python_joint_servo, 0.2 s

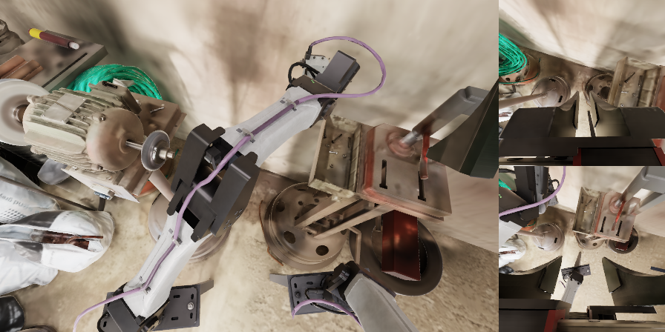R joints -40 63 104 -90 -20 -21, 163 -288 1355, 69 -14 -71, -20 -98 0, 87. L joints -46 141 130 -36 -30 -27, 472 -188 1106, 77 -9 -63, -13 -99 -1, 22. Camera 60 8 1552, 46 -7 -88, -8 -100 4
right.servo_j([-0.699, 1.098, 1.810, -1.571, -0.350, -0.372])
right.gripper.move(0.087)
left.servo_j([-0.809, 2.461, 2.275, -0.623, -0.522, -0.471])
left.gripper.move(0.022)

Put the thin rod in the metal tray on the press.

left.servo_j([-0.596, 2.290, 2.205, -0.782, -0.518, -0.522])
